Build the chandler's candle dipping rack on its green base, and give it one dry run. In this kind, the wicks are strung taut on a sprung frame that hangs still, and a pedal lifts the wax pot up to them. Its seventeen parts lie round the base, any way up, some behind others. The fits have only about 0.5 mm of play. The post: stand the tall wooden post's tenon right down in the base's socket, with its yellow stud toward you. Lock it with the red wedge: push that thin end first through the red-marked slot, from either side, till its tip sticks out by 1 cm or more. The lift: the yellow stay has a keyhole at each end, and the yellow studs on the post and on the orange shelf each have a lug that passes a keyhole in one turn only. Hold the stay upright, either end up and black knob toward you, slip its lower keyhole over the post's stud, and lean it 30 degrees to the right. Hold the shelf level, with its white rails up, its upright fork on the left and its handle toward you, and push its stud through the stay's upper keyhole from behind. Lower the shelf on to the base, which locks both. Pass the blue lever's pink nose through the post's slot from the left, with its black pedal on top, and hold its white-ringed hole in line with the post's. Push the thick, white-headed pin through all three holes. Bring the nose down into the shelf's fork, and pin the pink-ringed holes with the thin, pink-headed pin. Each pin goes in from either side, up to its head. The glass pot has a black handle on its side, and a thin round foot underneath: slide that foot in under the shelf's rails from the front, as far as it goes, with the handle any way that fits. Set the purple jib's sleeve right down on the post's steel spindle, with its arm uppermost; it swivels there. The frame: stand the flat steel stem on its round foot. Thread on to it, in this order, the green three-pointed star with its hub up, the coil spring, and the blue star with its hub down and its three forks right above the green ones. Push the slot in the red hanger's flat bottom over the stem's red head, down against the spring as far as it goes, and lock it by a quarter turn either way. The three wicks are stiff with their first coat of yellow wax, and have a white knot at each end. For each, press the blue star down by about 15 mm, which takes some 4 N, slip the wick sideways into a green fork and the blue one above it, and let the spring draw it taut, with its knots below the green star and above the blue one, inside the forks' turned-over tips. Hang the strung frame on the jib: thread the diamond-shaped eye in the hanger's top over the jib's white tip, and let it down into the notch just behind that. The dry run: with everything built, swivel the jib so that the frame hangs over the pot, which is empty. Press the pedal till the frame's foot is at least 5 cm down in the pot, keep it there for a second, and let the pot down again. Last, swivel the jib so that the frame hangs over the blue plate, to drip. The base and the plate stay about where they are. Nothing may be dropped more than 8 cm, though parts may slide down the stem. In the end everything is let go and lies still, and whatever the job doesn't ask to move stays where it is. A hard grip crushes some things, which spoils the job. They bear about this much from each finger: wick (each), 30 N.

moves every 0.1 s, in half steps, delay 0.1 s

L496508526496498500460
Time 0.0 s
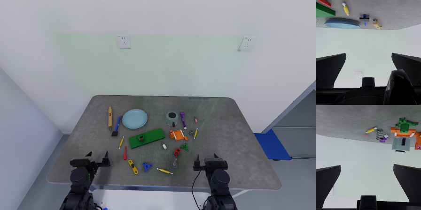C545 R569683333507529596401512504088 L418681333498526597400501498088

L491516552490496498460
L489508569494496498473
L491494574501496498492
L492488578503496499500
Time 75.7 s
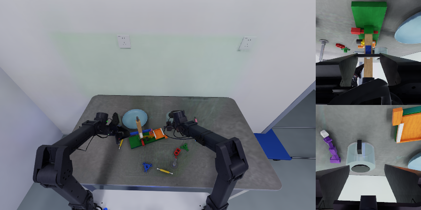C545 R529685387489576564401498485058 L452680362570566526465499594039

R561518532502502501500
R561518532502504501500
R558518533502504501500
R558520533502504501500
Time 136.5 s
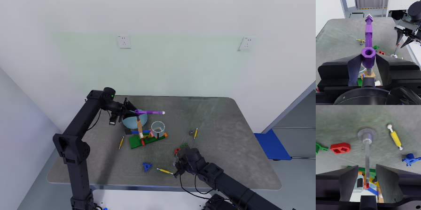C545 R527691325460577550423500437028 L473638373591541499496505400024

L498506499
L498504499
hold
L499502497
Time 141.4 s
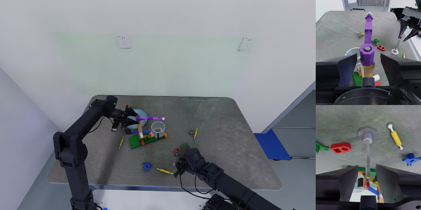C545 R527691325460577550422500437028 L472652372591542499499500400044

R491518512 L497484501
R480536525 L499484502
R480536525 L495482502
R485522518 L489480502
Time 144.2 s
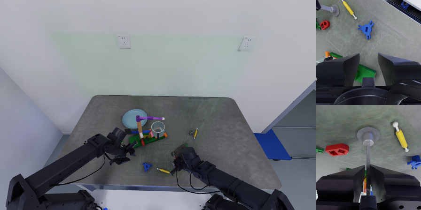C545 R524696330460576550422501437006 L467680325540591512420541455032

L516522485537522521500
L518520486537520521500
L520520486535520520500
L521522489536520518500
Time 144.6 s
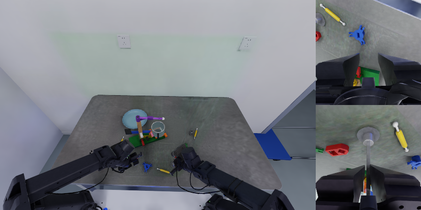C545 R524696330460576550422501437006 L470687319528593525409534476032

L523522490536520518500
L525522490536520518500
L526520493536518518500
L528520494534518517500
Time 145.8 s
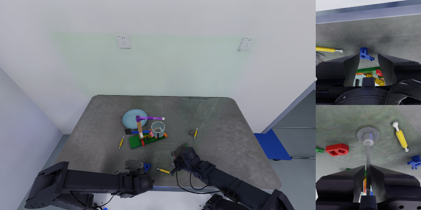C545 R524696330460576550422501437006 L480702311512581557402502518032

L518500505512506502500
L515496506509504499500
L511492506505500498500
L508490507
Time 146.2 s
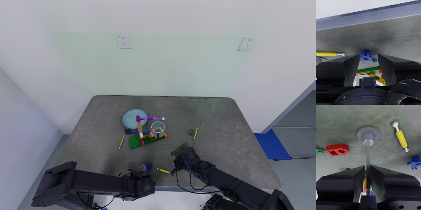C545 R524696330460576550422501437006 L481704311511579561402497521032

L506490507
L505490504
L505490504
L505492504
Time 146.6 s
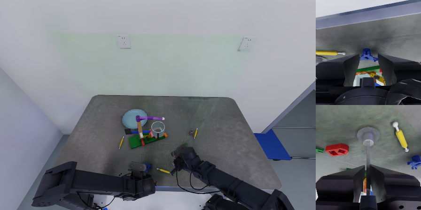C545 R524696330460576550422501437006 L482704311511578561402498521032

L503496503
hold
hold
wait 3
L502508507
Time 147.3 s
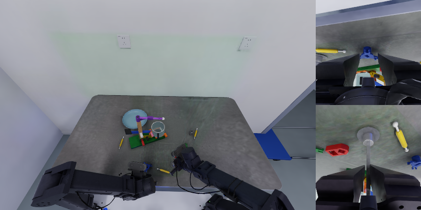C545 R524696330460576550422501437006 L482703312512578562402499521032

L503516514
L503522516
L502522511
L503518508
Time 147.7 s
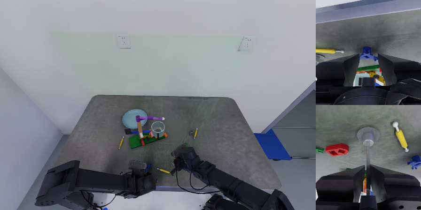C545 R524696330460576550422501437006 L482705315512577563402499519032

L505516504
L503516503
L503518503
L503518503
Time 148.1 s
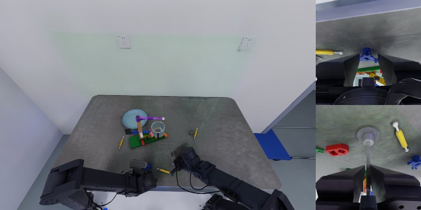C545 R524696330460576550422501437006 L483707316512577563402499519032

L503514499497504501467
L501510496497504501467
L500508496497502501481
L500506496497502501487
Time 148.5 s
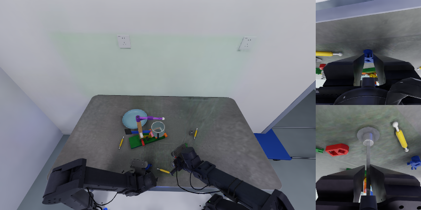C545 R524696330460576550422501437006 L483708317512577563402499520013

L500506496497502501487
L500506496497502501487
L500506496
L500506496
L500506496
L500506496
L500506496
L500504496
L500504496
L500504496
L498504495
L497478497499500497490
L497450497500500494490
L492442499505500481490
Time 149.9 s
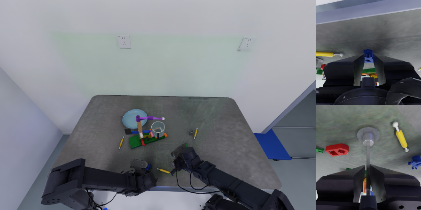C545 R524696330460576550422501437006 L483707316513578561402500522013

L490444505512498468490
L484454503513496460490
L489454507513496456490
L491452507513496454490
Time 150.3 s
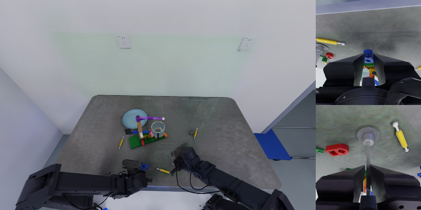C545 R524696330460576550422501437006 L479700314527574562404516523013

L492450505514496452490
L490448505514494452490
L490448505511494453490
L495460509508494467490
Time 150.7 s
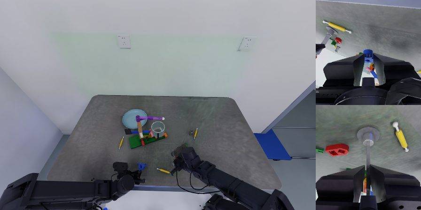C545 R524696330460576550422501437006 L476696312543563564410537524013

L500472511506494483490
L504478512505494491490
L502480511507494494490
L502478511507494494490
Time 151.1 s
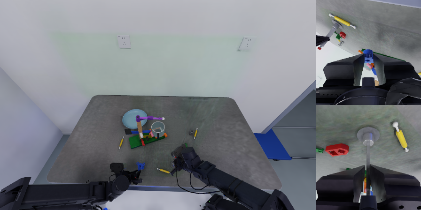C545 R524696330460576550422501437006 L476693312550557565415547524013

L502478511507494492490
L500482511507494494490
L499490508503496497490
L499496504
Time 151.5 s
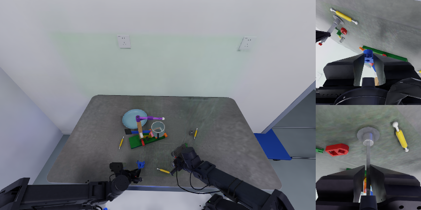C545 R524696330460576550422501437006 L476691313550554567416548524013

hold
hold
hold
hold
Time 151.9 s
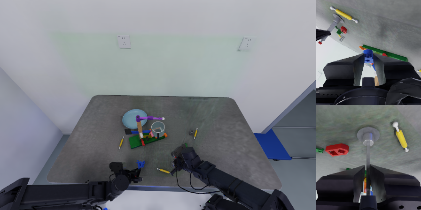C545 R524696330460576550422501437006 L476691313550554568416549523013

R497482501500502500495 L482476497499506513490
R495462502 L464452493499512525490
R475462514502518501495 L453444489499518536490
R454464536509532505495 L449456483496520544490
R463472535510528508495 L465480485496514533490
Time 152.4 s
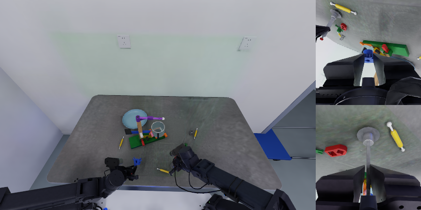C545 R522695328465580548420500440006 L470680313547559566412538528013

R459472540512532509495 L464476487497514531490
R444472545512538507495 L460462487496516533490
R453472540512530509495 L472466489498514523490
R457472541511534511495 L468470488497516525490
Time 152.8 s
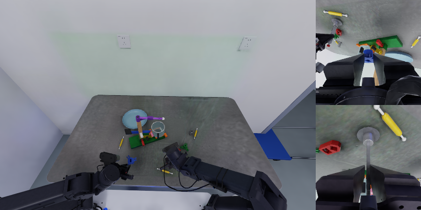C545 R515695332475581554411502455006 L464672312540567563409522534013

R447476544510540508495 L461462485495518530490
R457476535510530508495 L472466489498512523490
R462478533510532508495 L470474489497512525490
R461480535511532506495 L467472490496512526490
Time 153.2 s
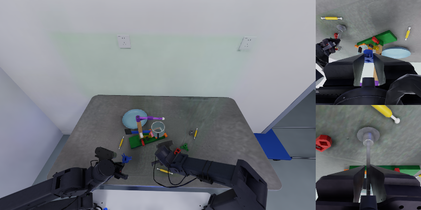C545 R508694336485580558404502472006 L458665310534573559409510540013

R455480534510532508495 L471462491498514523490
R465484530508528507495 L482486491497510514490
R472488528509526505495 L492502493497506507490
R474490524509522505495 L500504494
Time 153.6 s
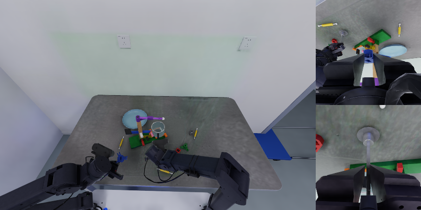C545 R502695340493579560401502486006 L453660310529576558411500545013

R481486521509516505495 L501502496
R488488519509508505495
R494494517509504504495
R492498516511504504495 L503500497
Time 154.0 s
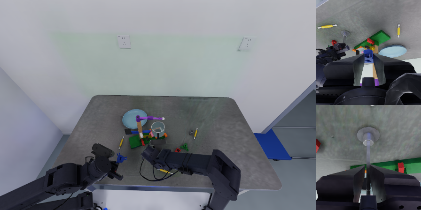C545 R499696341498580560400502494006 L453660309528577557411499545013

R494498517511504504495
R493500512507502505495
R495504509
R495504507
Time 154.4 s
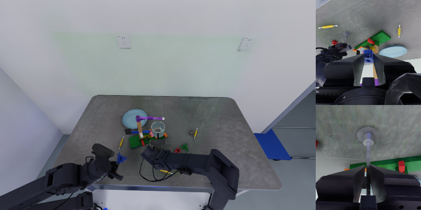C545 R499696342499577563400502496006 L453660309528577557411499546013

R496504505
R496504505
R497504503
R499504504
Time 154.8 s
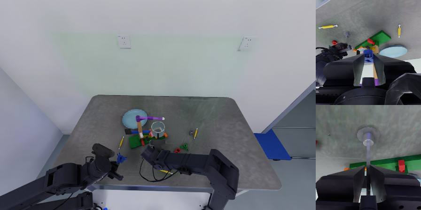C545 R499696343498577564400501496006 L453660309528577557411499546013

R499504504
R499504502
hold
hold
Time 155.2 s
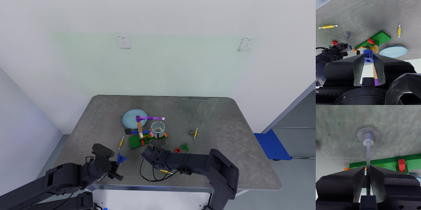C545 R498696343498576565400501497006 L453660309528577557411499546013

hold
R497500501500500500516
R497498501500500500516
R499496502500500500513
R497486507
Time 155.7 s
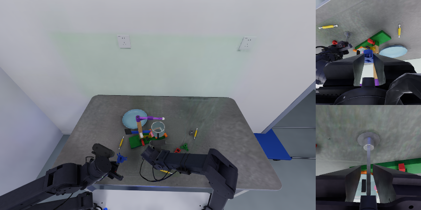C545 R499698342499578562400502496020 L453660309528577557411499546013

R496480505506502502500
R497476503507502503500
R497456480506498502500
R499436459506496502500
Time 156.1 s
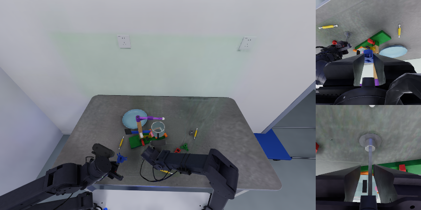C545 R499697341499579562400502495020 L453660309528577557411499546013

R502454449501482496500
R507482453498472493500
R512500464497462490522
R511500472497458490522
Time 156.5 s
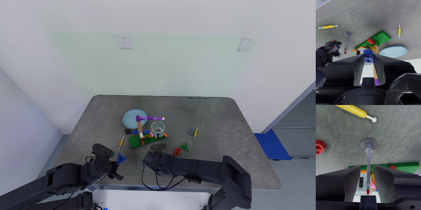C545 R501693331493581559402505482025 L453660309528577557411499546013

R511496487497458492514
R515496495497458492500
R518496498497458492500
R519496501498456493500
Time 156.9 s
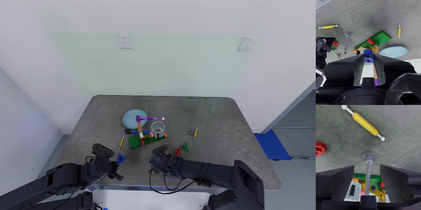C545 R505695326485585550410509458042 L453660309528577557411499546013

R521496508498456493500
R523496513498456493500
R525498518499456491500
R531500520497454490500
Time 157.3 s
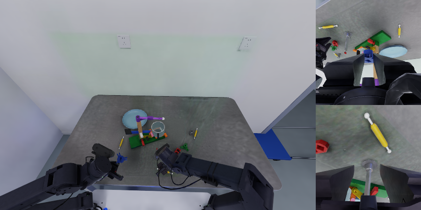C545 R510697326479589541422510438042 L453660309528577557411499546013

R534500524497454490500
R534498528497454490500
R536496535497454490500
R538496540497454492500
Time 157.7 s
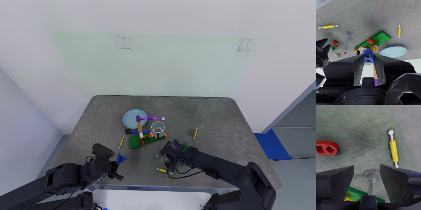C545 R519700329477593527444510418042 L453660309528577557411499546013

R541498543497454492500
R544498549498452493500
R545498551498454493500
R544498553498456493500
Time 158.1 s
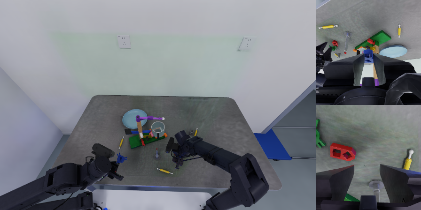C545 R528702336476596515466507406042 L453660309528577557411499546013

R544498553498458493500
R546498554497458492500
R527496536500472496500
R522494532501478498500
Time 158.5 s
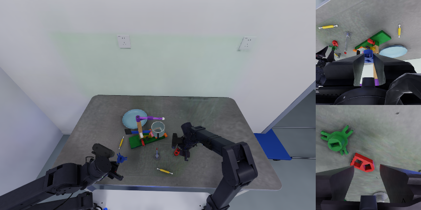C545 R537703344479598506487503401042 L453660309528577557411499546013

R521494536501480498500
R525494542501482496500
R514494525503486499500
R512494519503488499500
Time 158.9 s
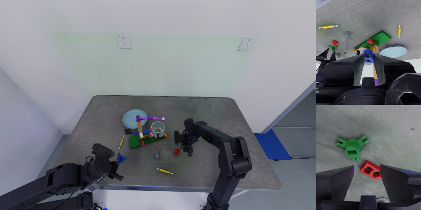C545 R542704350480598502499502400042 L453660309528577557411499546013

R512494524503490499500
R513494527503490499500
R511494521503492499500
R510494519501492496500
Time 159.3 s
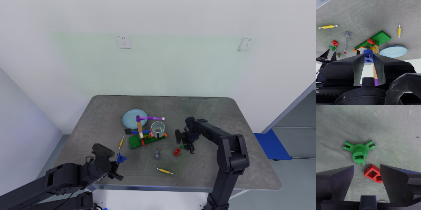C545 R544704353481598500504501400042 L453660309528577557411499546013

R510492519503492497500
R510494519503492499500
R510494519503494499500
R506494513
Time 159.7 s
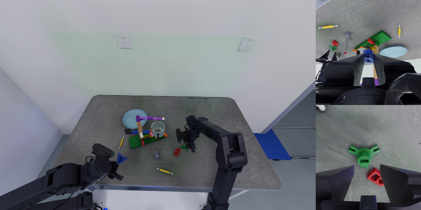C545 R546704355482598499507500400042 L453660309528577557411499546013

R501492509
R499492508
R499492508
R500492506
R499492508
R500494506
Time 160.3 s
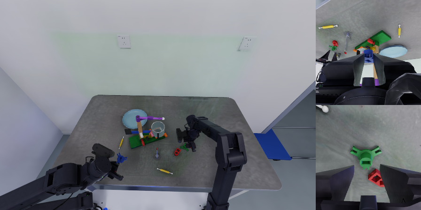C545 R547704356482598498508500400042 L453660309528577557411499546013

R500496504
hold
hold
R497510501
R496520500
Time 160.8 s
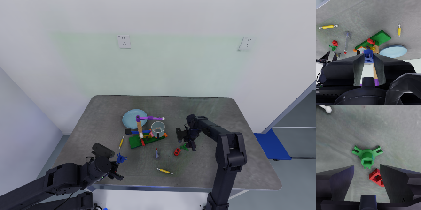C545 R547704357482598499509501400042 L453660309528577557411499546013

R494528500
R494526498
R494522498
R496518499
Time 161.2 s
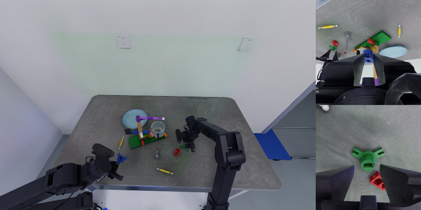C545 R546707357482598500509501400042 L453660309528577557411499546013

R496520499
R496520499
R496520499
R497514497498502499460
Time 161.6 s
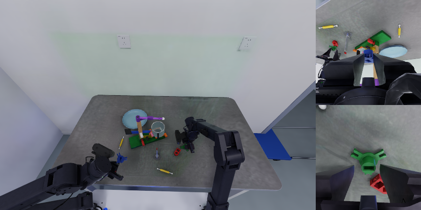C545 R545710357482598500510502400042 L453660309528577557411499546013

R499508497498502499460
R499506497498502499471
R499506497498500499479
R499506497498500499479
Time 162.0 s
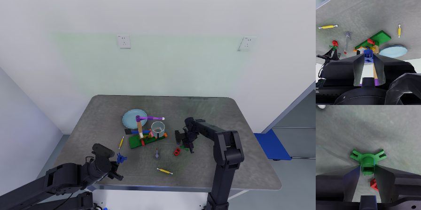C545 R545710357482598500510502400022 L453660309528577557411499546013

R499506497498502499479
R499506497
R499506497
R499506497
R499506497
R499504497
R499504497
R499506497
R499506497
R499476497501500498490
R498446499501500496490
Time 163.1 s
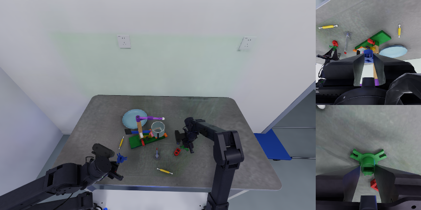C545 R545710357483599500509501400022 L453660309528577557411499546013

R494444500505500481490
R489458500510502467490
R488476493509502459490
R491476496510504457490
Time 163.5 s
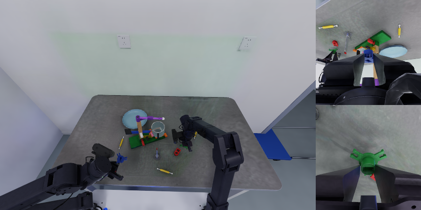C545 R543703357496600503511503401022 L453660309528577557411499546013

R493476502513504456490
R492478499513504456490
R498484499509504471490
R504488501504504489490
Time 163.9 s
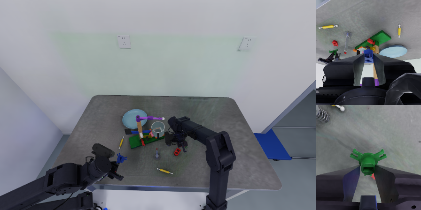C545 R540701356523597510513507401022 L453660309528577557411499546013

R509492504
R507494503
R504494501
R503494503
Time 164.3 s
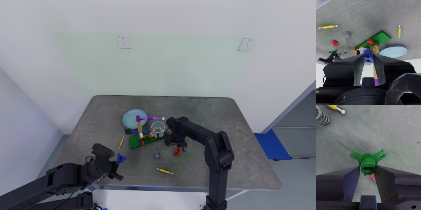C545 R540700356525596510512507401022 L453660309528577557411499546013

R504494501
R501494503
hold
hold
hold
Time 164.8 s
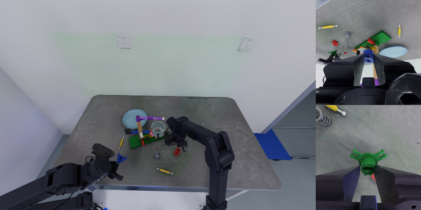C545 R541700356526596510511508401022 L453660309528577557411499546013

hold
R491480477506514507490
R483460455510526512490
R469452447513536518490
R463460450510538519490
R461468457508540518490
